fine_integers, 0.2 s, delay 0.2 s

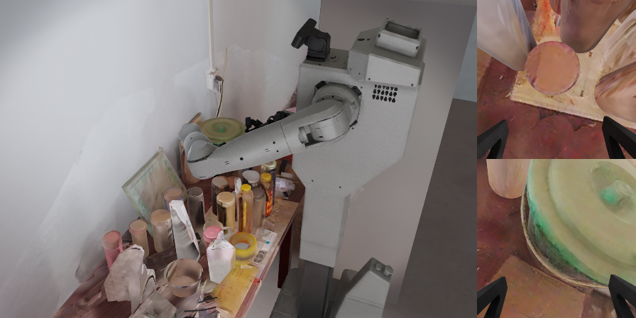R 439 -235 187, 78 2 -63, 32 -87 37, 90. L 493 -21 140, -54 -11 -84, -19 98 0, 82. Camera -231 1540 1373, 31 -77 -56, -93 -37 0
43890,-23538,18669,25745,6899,12442,8955,49256,-2066,13952,2424,-25510,784,8239

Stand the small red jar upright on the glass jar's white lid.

43890,-23539,18669,25745,6899,12442,8931,44866,-3030,9706,2368,-25488,728,8282
